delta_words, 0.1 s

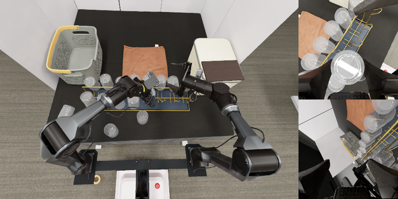R 132 538 365, -75 34 57, -8 81 -58, 97. L 26 615 302, 36 88 31, 52 9 -85, 65. Camera 850, 4 92 40, 100 -4 0

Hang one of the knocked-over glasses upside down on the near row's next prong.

R right 0 tipaway 0 open 1 L left 1 down 43 away 5 tipnear 1 close 11
